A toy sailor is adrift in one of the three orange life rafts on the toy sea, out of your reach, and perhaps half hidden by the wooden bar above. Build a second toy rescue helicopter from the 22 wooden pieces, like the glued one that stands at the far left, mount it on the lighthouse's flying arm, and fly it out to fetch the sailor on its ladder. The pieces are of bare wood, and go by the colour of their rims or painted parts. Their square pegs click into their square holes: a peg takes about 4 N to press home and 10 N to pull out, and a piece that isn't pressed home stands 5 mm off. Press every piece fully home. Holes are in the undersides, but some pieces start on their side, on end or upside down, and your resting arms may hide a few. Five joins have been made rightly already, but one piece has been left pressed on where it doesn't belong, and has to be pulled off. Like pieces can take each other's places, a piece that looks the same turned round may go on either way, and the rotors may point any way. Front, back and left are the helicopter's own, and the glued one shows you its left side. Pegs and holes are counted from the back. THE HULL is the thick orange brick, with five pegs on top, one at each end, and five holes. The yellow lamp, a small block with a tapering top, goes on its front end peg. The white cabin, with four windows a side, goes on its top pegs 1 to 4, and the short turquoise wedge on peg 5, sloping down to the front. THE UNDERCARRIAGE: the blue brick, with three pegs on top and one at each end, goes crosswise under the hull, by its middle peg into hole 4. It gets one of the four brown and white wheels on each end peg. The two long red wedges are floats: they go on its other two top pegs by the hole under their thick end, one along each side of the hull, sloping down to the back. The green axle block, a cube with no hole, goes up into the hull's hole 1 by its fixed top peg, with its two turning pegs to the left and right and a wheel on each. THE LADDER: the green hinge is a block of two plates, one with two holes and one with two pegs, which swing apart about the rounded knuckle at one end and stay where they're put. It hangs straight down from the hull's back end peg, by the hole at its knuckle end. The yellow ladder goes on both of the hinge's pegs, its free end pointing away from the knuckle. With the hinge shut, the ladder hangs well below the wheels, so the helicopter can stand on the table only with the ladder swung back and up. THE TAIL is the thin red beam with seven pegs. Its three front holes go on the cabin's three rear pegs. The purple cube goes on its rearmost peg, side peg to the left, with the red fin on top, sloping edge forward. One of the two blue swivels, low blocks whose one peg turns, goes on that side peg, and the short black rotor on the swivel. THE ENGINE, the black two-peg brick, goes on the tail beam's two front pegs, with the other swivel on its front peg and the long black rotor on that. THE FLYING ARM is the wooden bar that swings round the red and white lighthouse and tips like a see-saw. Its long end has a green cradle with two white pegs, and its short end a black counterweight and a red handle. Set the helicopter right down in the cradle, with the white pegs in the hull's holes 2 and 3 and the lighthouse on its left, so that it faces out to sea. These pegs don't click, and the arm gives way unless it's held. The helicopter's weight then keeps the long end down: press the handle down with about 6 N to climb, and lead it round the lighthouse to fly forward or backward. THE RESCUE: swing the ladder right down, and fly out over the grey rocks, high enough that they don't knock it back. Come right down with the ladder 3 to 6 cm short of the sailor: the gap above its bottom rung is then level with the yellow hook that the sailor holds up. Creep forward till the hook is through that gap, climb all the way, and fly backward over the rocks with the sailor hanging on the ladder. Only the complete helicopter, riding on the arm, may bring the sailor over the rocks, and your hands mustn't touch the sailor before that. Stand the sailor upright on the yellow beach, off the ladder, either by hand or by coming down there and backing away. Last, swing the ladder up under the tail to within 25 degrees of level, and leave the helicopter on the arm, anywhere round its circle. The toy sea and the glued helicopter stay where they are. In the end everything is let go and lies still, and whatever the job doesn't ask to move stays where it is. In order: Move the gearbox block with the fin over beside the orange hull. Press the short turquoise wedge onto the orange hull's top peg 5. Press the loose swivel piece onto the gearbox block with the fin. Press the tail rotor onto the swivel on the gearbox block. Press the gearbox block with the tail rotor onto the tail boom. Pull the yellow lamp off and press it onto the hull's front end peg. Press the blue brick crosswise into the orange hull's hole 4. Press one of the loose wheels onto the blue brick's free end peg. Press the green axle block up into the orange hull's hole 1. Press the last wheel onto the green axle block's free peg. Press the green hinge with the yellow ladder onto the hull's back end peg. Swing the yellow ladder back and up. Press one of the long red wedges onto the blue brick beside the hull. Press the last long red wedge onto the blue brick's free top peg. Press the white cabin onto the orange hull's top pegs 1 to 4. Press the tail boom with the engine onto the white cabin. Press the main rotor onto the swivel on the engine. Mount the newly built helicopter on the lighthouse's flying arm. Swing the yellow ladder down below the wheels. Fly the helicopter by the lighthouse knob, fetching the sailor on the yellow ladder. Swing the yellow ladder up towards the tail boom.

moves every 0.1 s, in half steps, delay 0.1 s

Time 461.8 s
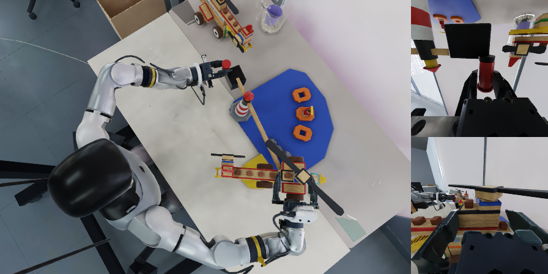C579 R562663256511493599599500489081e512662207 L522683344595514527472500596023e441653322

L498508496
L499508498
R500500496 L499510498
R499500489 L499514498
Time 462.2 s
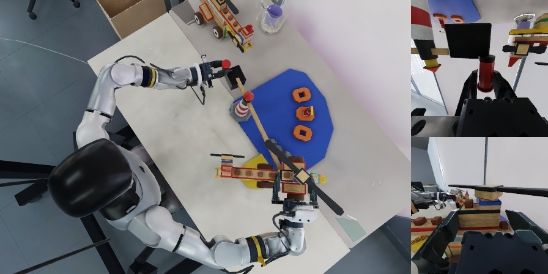C579 R562664256509493599600500490081e512662207 L522683344595514527472501596023e440653322

R498500474 L499514498
R497502461 L499516498
R501500443 L499516498
R502492436 L501516497
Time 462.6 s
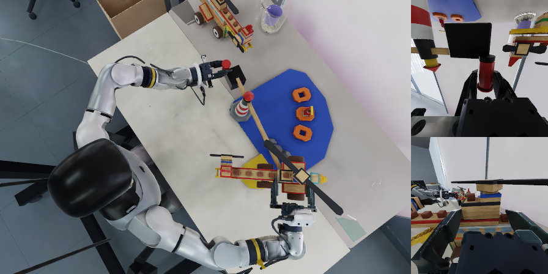C579 R560666251507496600600501493081e512662206 L522683344595512527473501596023e441654322

R502492440504504498500 L499516498
R503494449504504500500 L499516498
R497492468504504500460 L501516497
R494492476505504502460 L499514498
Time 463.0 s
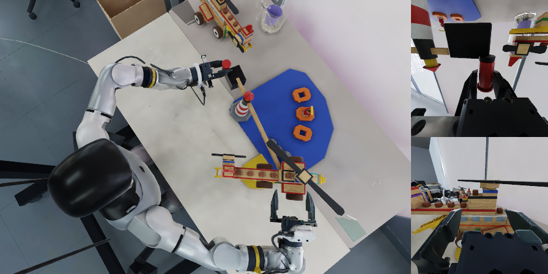C579 R560666243509496599600502491068e511662204 L522683344595512527472501596023e441654322

R487486484504504500460 L499514498
R480484488505506502468 L498514496
R472476494504504500480 L498512496
R469470501507504501492e465482451 L498512496
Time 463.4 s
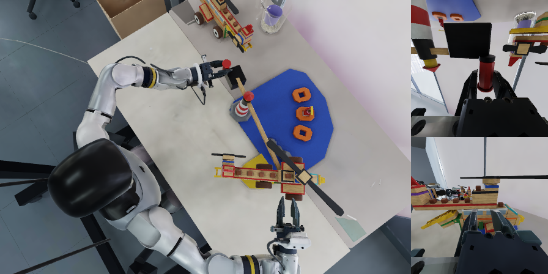C579 R556667239511498599599505489017e506660196 L522683344595512527472501596023e441654322

R469472505507502501500e467484459 L498512496
R471464504505502497500 L499510498
R471462506505500497500 L499510498
R473466505508502498500 L499510498
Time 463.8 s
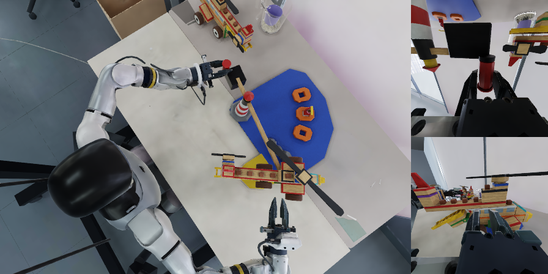C579 R550667239511500599599510489016e501656189 L522683344595512527472501596023e441654322

R473470505509502500500 L499510498
R473470505507504501500 L499510498
R469468505507502501500 L499508498
R465462507510502497500 L499508498
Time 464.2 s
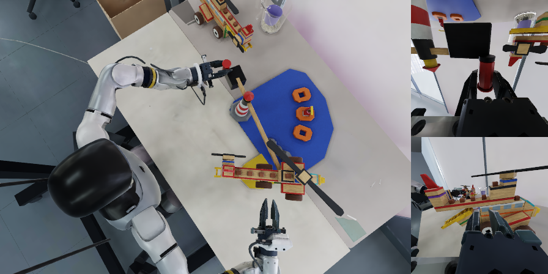C579 R544669238514503599597517486016e496651185 L522683344595512527472500596023e441654322

R452454512511500494500 L499508498
R439458512508500494500 L499506498
R418478520503498496500e426526453 L499506498
R407496529501496497500e426528462 L499506498
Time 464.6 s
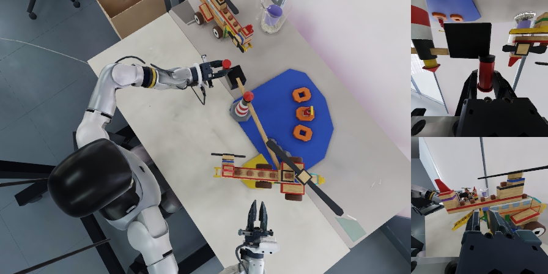C579 R534665238517499599597520484016e487651179 L522683345595513527472500596023e441654322

R396532539500492500500 L499506498
R389554552499488503500 L499504498
R404564553503488501500 L499504498
R416568551504488500500 L499504498
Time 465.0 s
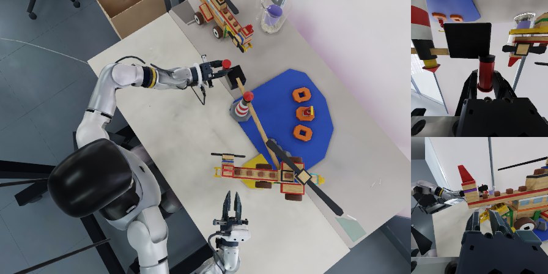C579 R516672246511498599597521490016e479657176 L522683345595513527472500596023e441654322

R441554556503490501500 L499504498
R458542558501494502500 L499504498
R477524555 L499504498
R486512550
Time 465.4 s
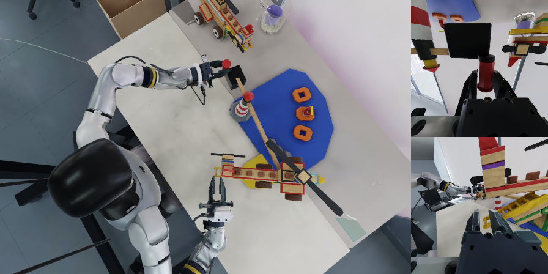C579 R509678257505495600598519496016e481664177 L522683345595513528472500596023e441654322

R493510529496502505500
R493508513
R496506500
hold
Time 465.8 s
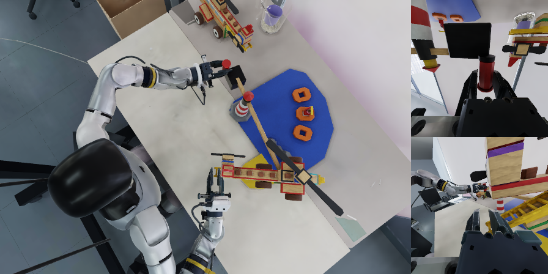C579 R508680261506497600598520495016e483666179 L522683345595513527472500596023e441654322

hold
hold
hold
hold
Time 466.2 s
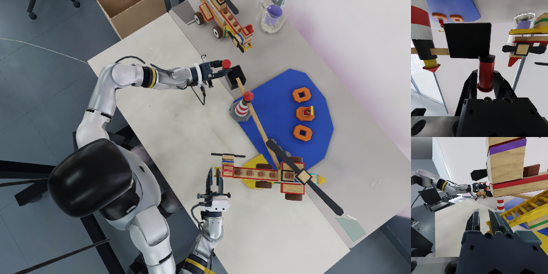C579 R508680260506497600598521494016e483666179 L522683344595513527472500596023e441654322

hold
hold
Re521478505
Re540456511
Re551444520
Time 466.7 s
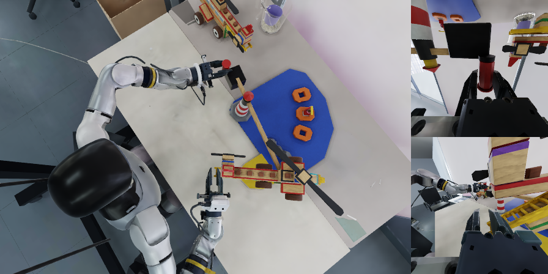C579 R507680261504498600598518497016e486663180 L522683344595513527472500596023e441654322

R508500498503504505500e553448528
R505500497e558448537
R504502495e552452538
R507506492
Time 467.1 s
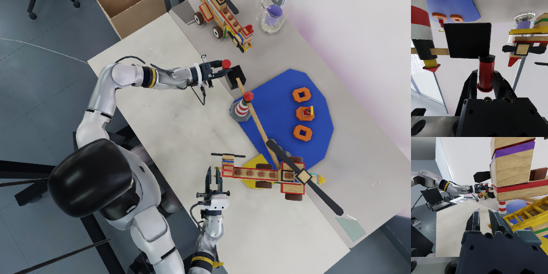C579 R507679262504495600598520497016e493656183 L522683344595513527472500596023e441654322

R508508489496504500500
R509504491495504498500
R505496497
R504494500
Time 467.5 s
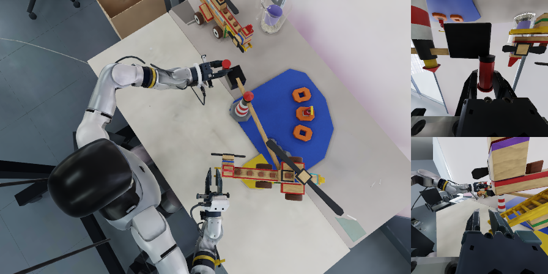C579 R508680260506497600598520495016e496653185 L522683344595513527472500596023e441654322

hold
hold
hold
hold
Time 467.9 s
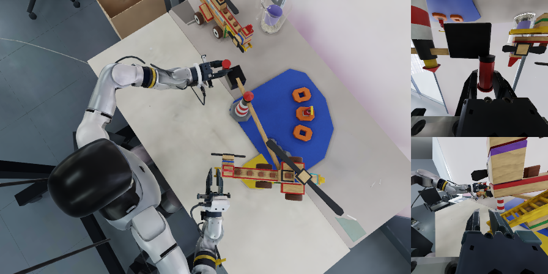C579 R508680260506497600598520495016e497652186 L522683344595513527472501596023e441654322

Re517490516
Re529482530
R500508496e536480538
R494528485492504511500e538484543
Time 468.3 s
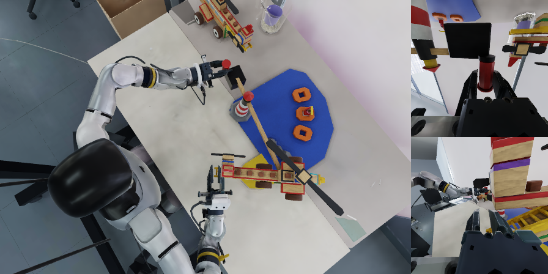C579 R509676263504492600599516498016e501650190 L522683344595513527472501596023e441654322

R496538480488504511500e542484550
R498536474485506510500e529486539
R500528475489508508500
R503514480493508504500
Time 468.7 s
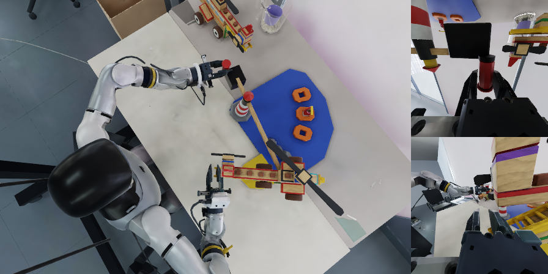C579 R508680262505497600598519496016e505649195 L522683344595513527472501596023e441654322

R503502492
R504486503503498494500
R502488504
R502492504
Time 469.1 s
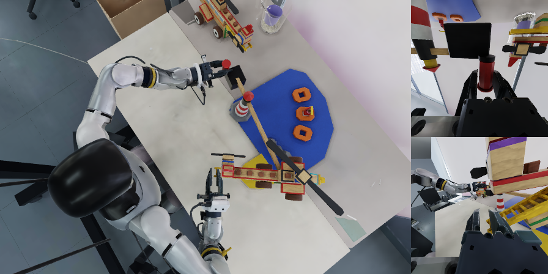C579 R508681260506497600598521494016e505649195 L522683344595513527472501596023e441654322

R501496502
hold
hold
hold
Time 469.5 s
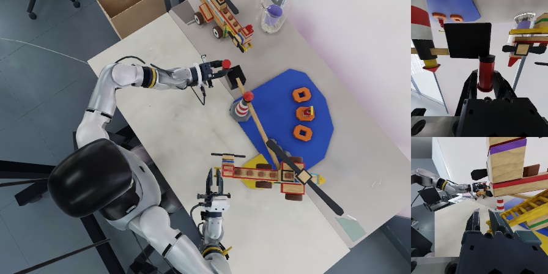C579 R508680260506497600598520495016e506649196 L522683344595513527472501596023e441654322

R502508508500500500500
R504518516500502500500
R505536513
R506544508
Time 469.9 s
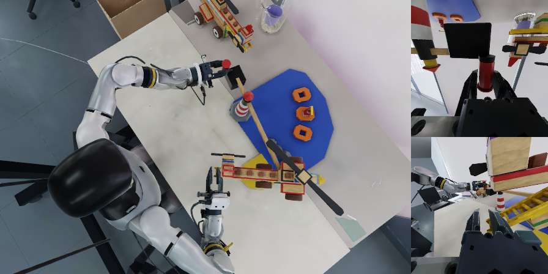C579 R508684262506498600598521494016e508652198 L522683344595513527472501596023e441654322

R510548502e508552511
R516544501504502495500e500550504
R528542501504504495500
R534542505503504494500
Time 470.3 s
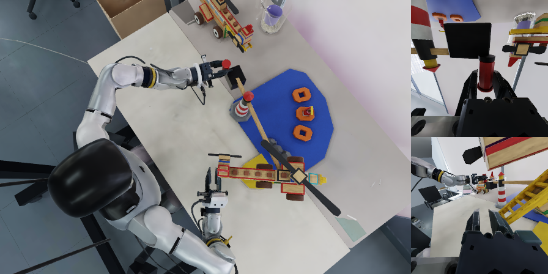C579 R508694262504498600598522496016e510661202 L522683344595513527472501596023e441654322

R540544499502504495500
R545546495500506496500
R554546494498506496500e486538496
R557546493498506496500e482536487
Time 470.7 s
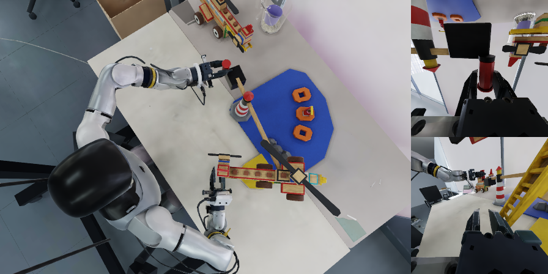C579 R512702262504497600598521497016e509669204 L522683344595513527472501596023e441654322

R568538496501506497500
R572528499503506496500
R564516498501506497500
R560500498501506497500
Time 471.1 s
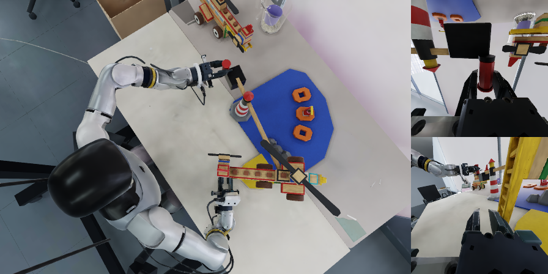C579 R520709261504497600598522497016e506675203 L522683344595513527472501596023e441654322

R541492501503504496500
R525492500
R494492501
R471494501
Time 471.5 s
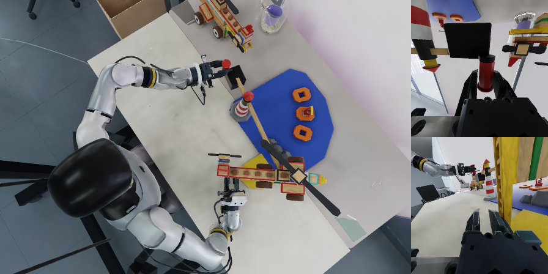C579 R524709261505496600598521496016e505676202 L522683344595513527472501596023e441654322

R469494501
R481498485
R497500472e482500471
R503498467e479500468
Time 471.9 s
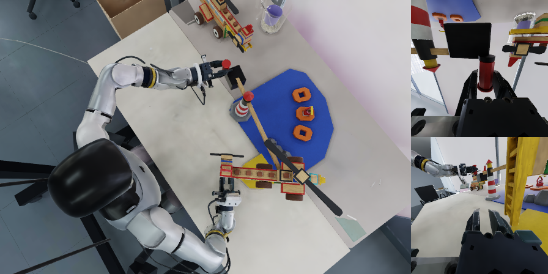C579 R519710259506497600597522494016e504676200 L522683344595513527472500596023e441654322

R507494483
R511488490
R507496487
R506498481
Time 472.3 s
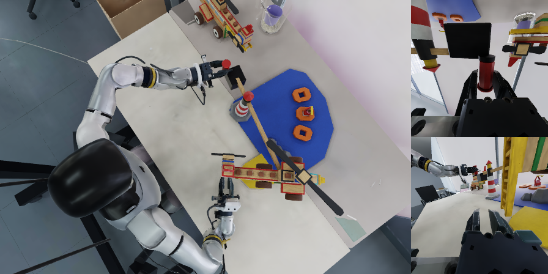C579 R518709257505496600598521496016e502677197 L522683344595513527472500596023e441654322

R509498479
R511496478e483500480
R512496480e483500480
R511494492
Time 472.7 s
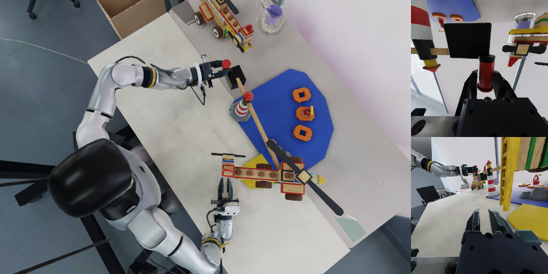C579 R518710253507497600597522494016e500677195 L522683344595513527472500596023e441654322

R510492502
R506496499
R504498498
R506498499
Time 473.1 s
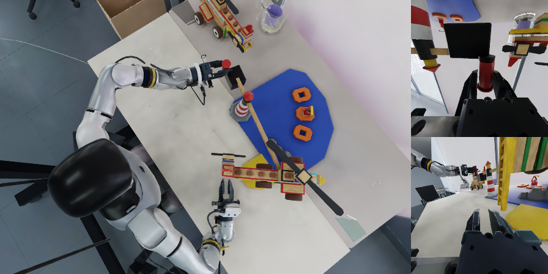C579 R519709253506496600598521495016e499677194 L522683344595513527472500596023e441654322

R504498498
R504500498
hold
hold
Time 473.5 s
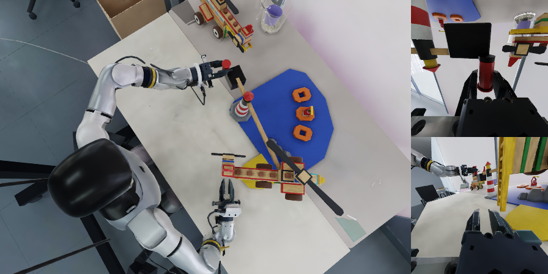C579 R519709253506496600598520495016e499676194 L522683344595513527472500596023e441654322

hold
R498490496495502496500
R494480492491502491500
R486478507492498489500
R481484524495496491500
R486490525497496495500
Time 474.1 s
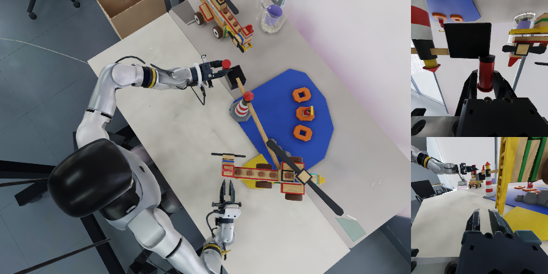C579 R519706253507501600599514493016e500672193 L522683344595513527472500596023e441654322

R492496520
R494500519
R496502518
R494502519502498499500
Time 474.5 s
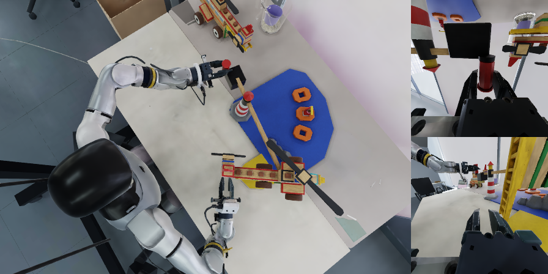C579 R518705256507502600599512493016e501671194 L522683344595513527472500596023e441654322

R495502521
R497504520
R498504513
R497502508
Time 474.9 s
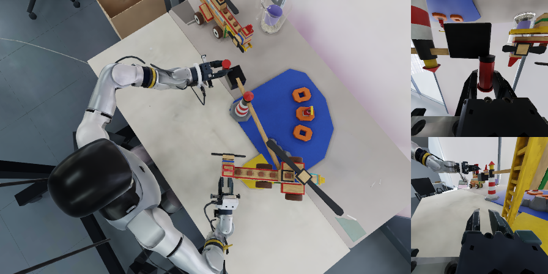C579 R518706259506501600599512494016e502672194 L522683344595513527472500596023e441654322

R497500504
R497500504
R497500504
R497498504
hold
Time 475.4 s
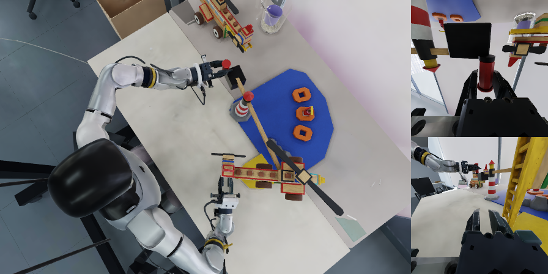C579 R518706259506501600599512494016e502673195 L522683344595513527472500596023e441654322

hold
hold
hold
R509500500
R518502500
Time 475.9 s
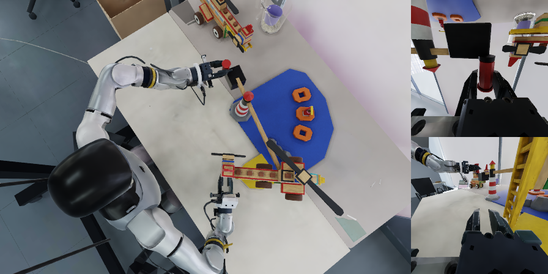C579 R518706260506501600599512494016e502673195 L522683344595513527472500596023e441654322

R526504498
R533502498
R529502499503504496500
R524504499503504492500
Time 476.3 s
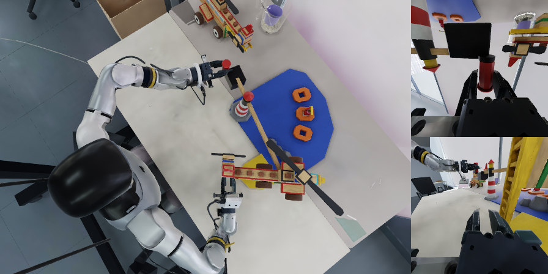C579 R521707259505501600599512495016e502674196 L522683344595513527472500596023e441654322

R521504498501504488500
R521502498500504487500
R528500497502502490500
R532498497502502495500
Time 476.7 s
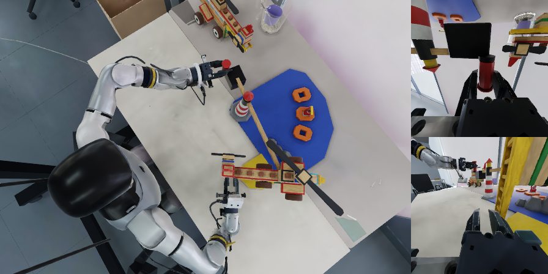C579 R523708259504501600600506496016e502676197 L522683344595513527472500596023e441654322

R528496497
R521494498
R492494502
R472494503
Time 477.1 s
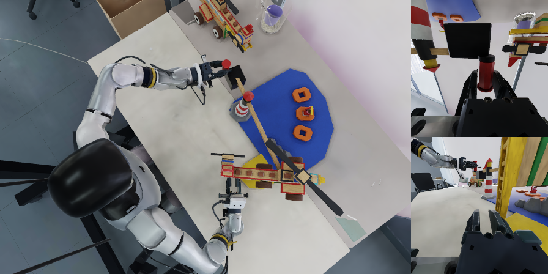C579 R525708259505501600600507495015e502676198 L522683344595513527472500596023e441654322

R471492501
R476498485
R492500472
R499500469
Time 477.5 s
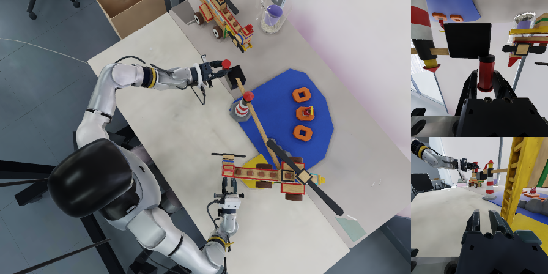C579 R520708258505501600600506495015e502675196 L522683344595513527472500596023e441654322

R508496480
R509496482
R508496480
R507498478
